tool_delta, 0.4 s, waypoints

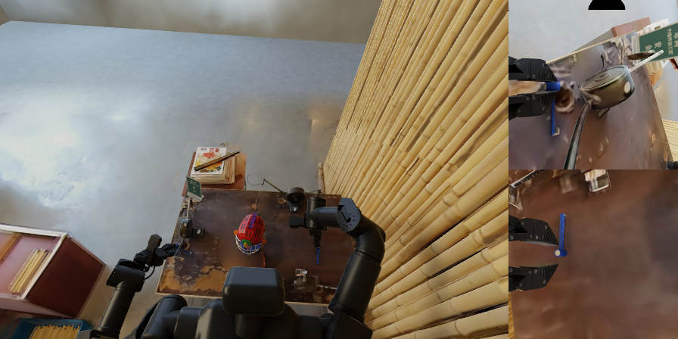R 355 1187 547, 25 97 -5, 22 -1 97, 31. L -391 1241 530, 30 74 60, 87 5 -49, 17. Camera 1261, 2 75 66, 100 -2 0

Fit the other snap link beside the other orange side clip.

R496497543501504501501 L506491485496500506483
